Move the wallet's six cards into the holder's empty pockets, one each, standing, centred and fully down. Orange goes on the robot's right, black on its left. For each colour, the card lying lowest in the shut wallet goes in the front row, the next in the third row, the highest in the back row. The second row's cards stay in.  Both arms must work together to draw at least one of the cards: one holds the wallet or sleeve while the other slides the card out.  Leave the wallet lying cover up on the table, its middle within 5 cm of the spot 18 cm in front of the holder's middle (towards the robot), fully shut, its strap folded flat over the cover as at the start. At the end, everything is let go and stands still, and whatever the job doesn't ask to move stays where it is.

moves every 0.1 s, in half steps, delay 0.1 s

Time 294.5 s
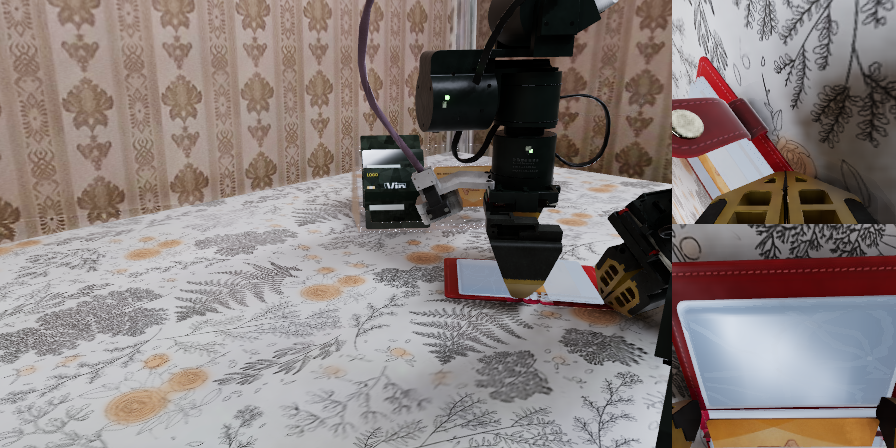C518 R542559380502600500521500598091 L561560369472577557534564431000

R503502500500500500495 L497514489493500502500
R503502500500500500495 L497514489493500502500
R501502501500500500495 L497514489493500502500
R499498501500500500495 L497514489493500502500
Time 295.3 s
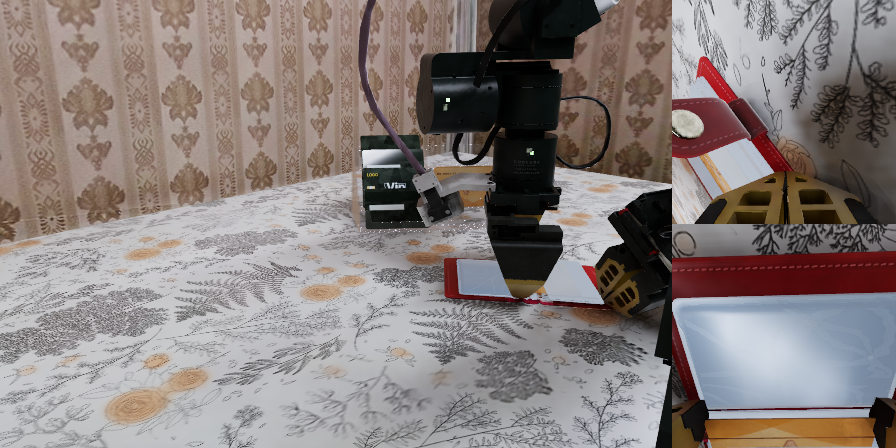C518 R543559380502600500521500598084 L561560369472577557534564431000

L497514489493500502500
R493494502 L497514489493500502500
R483490503 L497514489493500502500
R473488505 L497514489493500502500
R466486507 L497514489493500502500
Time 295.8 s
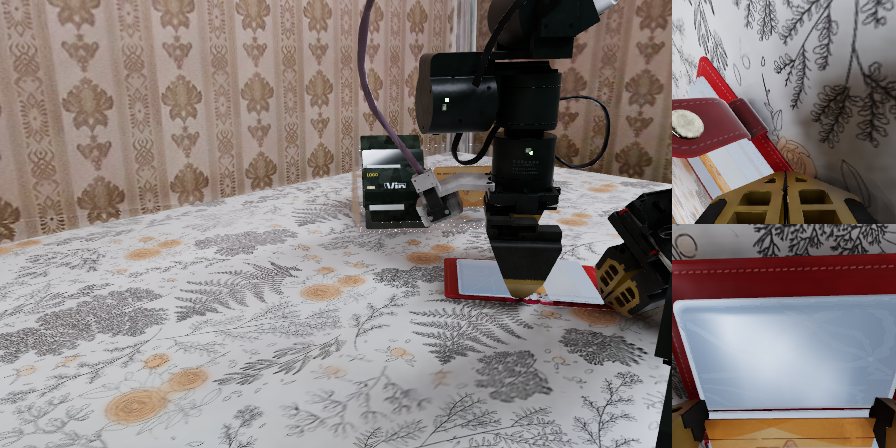C518 R542559380502600500521500598084 L561560369472577557534564431000

R462486508 L497514489493500502500
R461486510 L497514489493500502500
R461488510500500503500 L497514489493500502500
R466490510 L497514489493502502500
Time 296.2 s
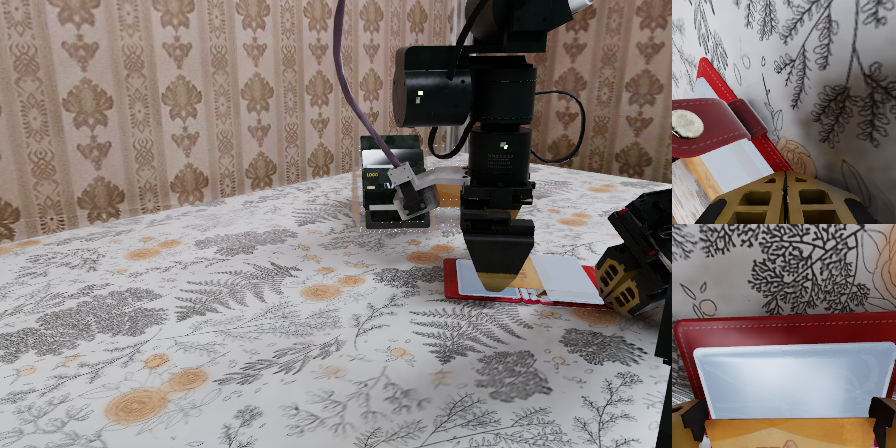C518 R536558381501600500521499598085 L561560369471577557534564431000

R475492509500498503500 L497514489493502502500
R482492508 L497514489493500502500
R486494509501498501500 L497514489493500502500
R483494509 L497514489493500502500
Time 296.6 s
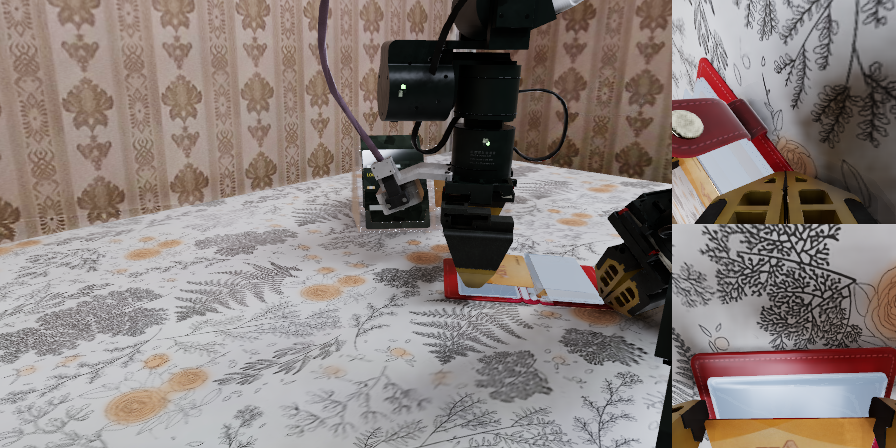C518 R532557382499600500522500598085 L561560369471577557534564431000

R481494509501498501500 L497514489493500502500
R481494509 L497514489493500502500
R483494512501498501500 L497514489493500502500
R489494512 L497514489493500502500
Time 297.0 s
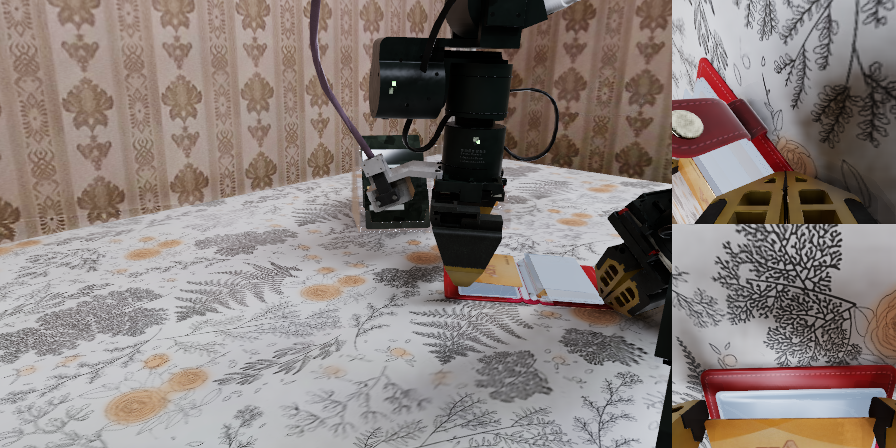C518 R529557382497600500521501598085 L561560369471577557534564431000

R495496512 L497514489493500502500
R497496509 L497514489493500502500
R496496507 L497514489493500502500
R496496507 L497514489493500502500
R496496507 L497514489493500502500
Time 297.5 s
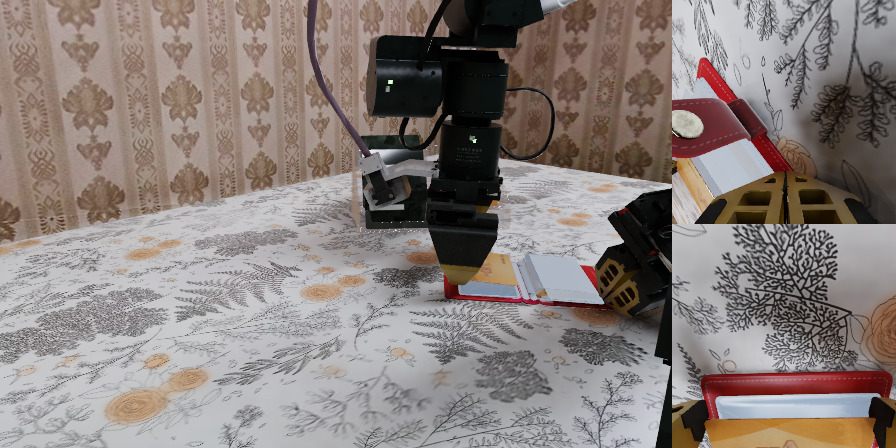C518 R528557382497600500521501598085 L561560369471577557534564431000

R499498507 L497514489493500502500
R500500506 L497514489493500502500
R502500504 L497514489493500502500
L497514489493500502500
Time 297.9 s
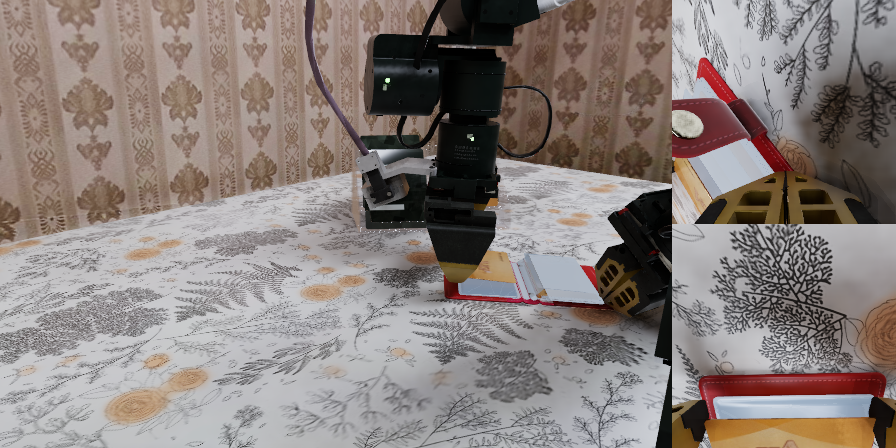C518 R528556383497600500521501598085 L561560369471577557534564431000

L497514489493500502500
L497514489493500502500
L497514489493500502500
R497470500507508507500 L497514489493500502500
R497440500512514511500 L497514489493500502500
R497428500513516512500 L498514487493502502500
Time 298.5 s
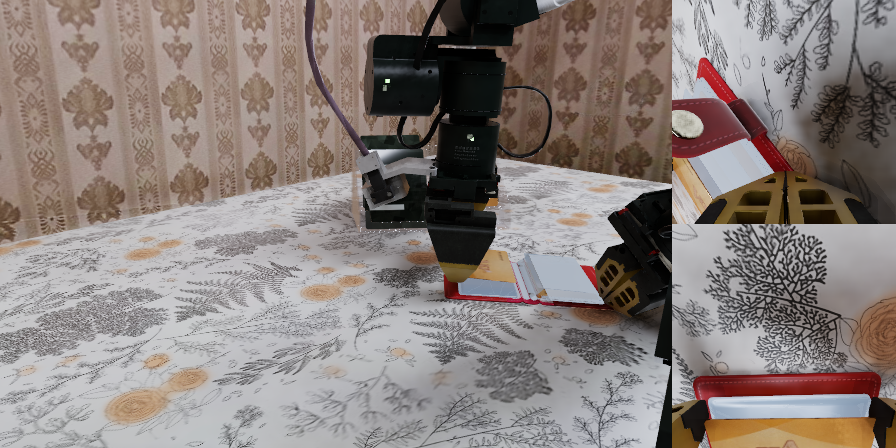C518 R528556384497600502521498598085 L561560369471577557534564431000

R497400506519524521500 L492480473492500500500
R500376506524528527500 L487446461492500500500
R505374510525530532500 L468430449492496500514
R505380518525530537500 L451422447494492497508
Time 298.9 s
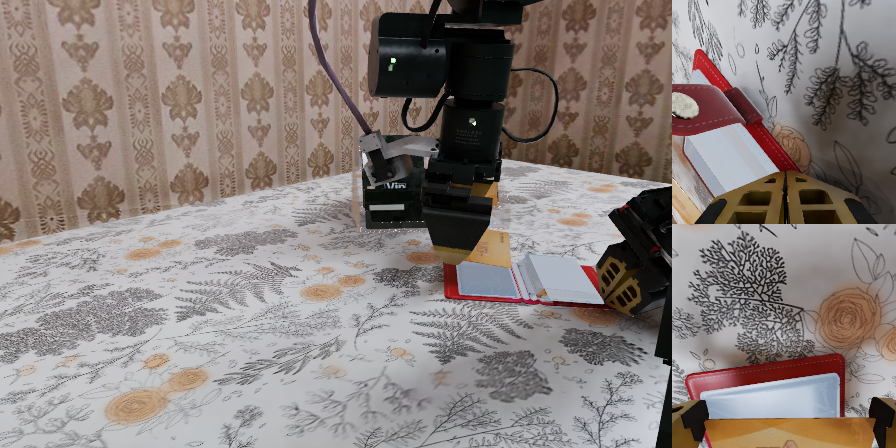C518 R528550386494599513529490595085 L560557366472579555534562429001

R506406520520528532500 L452442455496490499505
R509434525519528529500 L433466452490486499506
R504450525519526529500 L425480449489484498509
R505452527521526530500 L415480448490484496505
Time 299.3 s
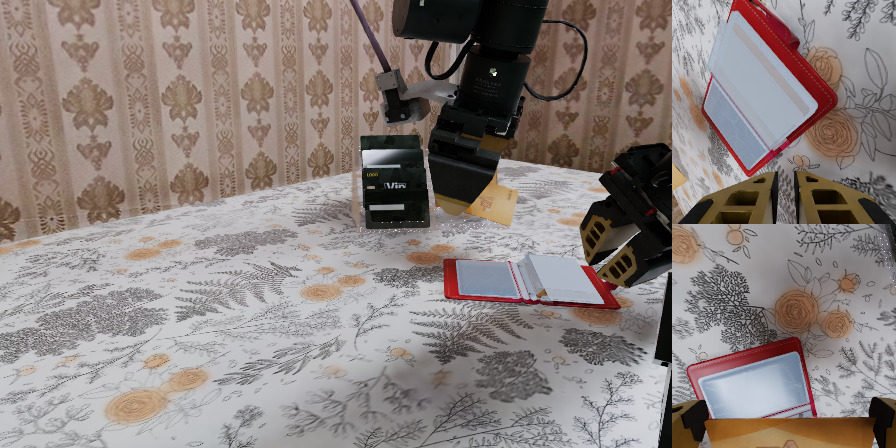C518 R530540390487596525540482590085 L552549361470580553539561431012

R496448516515520531500 L443480461494490497500
R494440516515520536500 L448480465494492497510
R494438519517522538500 L442482463491492497510
R499438524521526539500 L423480456493488496506
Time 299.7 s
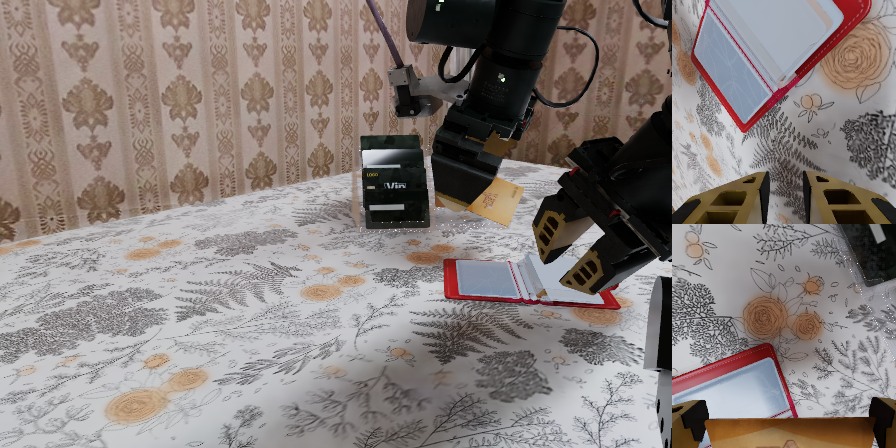C518 R532539394484592535548476584085 L541547356467582547547558433022

R496442519514520535500 L446480464494494497500
R497444521515522536500 L452482464494496497511
R498442523517522538500 L446484461493496496510
R501440528521526539500 L428482455491490495506
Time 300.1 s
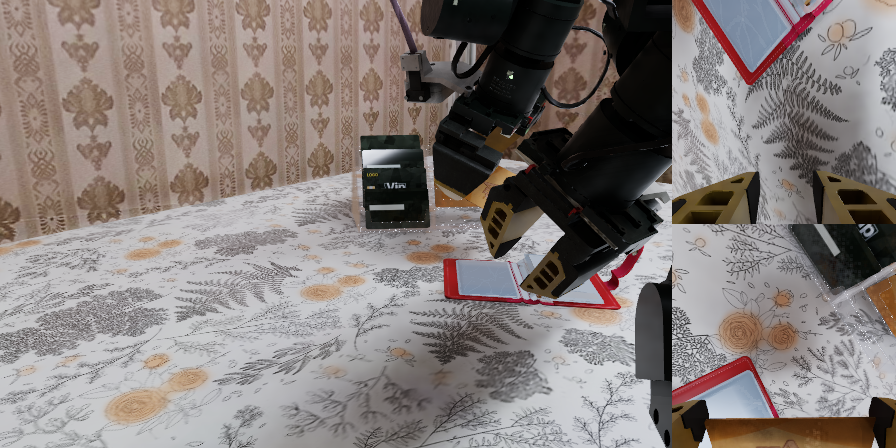C518 R533537397481587545557473578085 L530545351465583543553555436032

R499444518517520535500 L451482465493496496500
R499442521517520538500 L458484466493498496510
R502442524518522539500 L453484465491500495510
R507438528521524542500 L433478460495492493506
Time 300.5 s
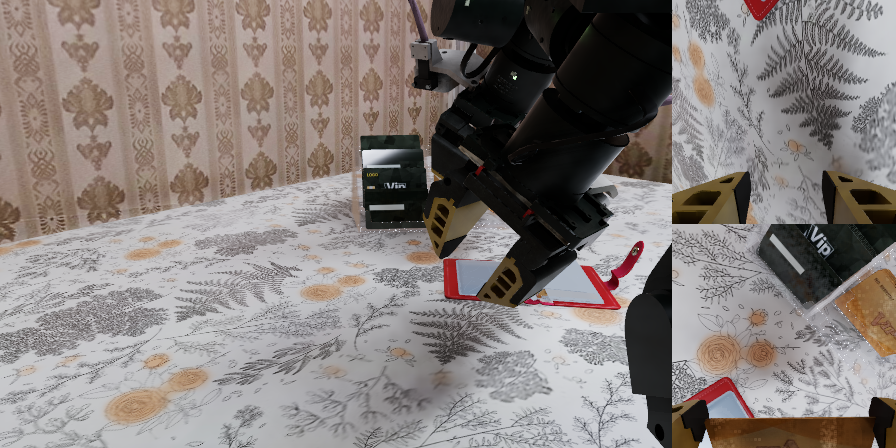C518 R534535401478581554564470570085 L519544346463585537559552439042

R501440520517520538500 L455478472
R501440520517520538500 L461476477498502496510
R502440524518522539500 L457474479497502494510
R508440529523524540500 L434466471500494494506
